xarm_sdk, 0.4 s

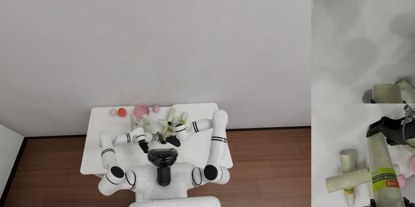R 387 -101 268, 51 1 -86, 39 89 25, 50. L 336 -31 121, 22 -48 -85, 85 53 -8, 47. Camera -124 31 1406, 52 -1 -85, -5 -100 -2
right.set_servo_cartesian([387.2, -101.2, 267.9, 164.1, 26.4, 148.7])
right.set_gripper_position(702)
left.set_servo_cartesian([335.9, -31.1, 120.5, -174.6, 31.4, 124.6])
left.set_gripper_position(669)

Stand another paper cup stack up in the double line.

right.set_servo_cartesian([387.5, -101.4, 267.9, 164.2, 26.4, 148.9])
right.set_gripper_position(850)
left.set_servo_cartesian([335.5, -31.4, 121.1, -174.6, 31.4, 124.6])
left.set_gripper_position(566)
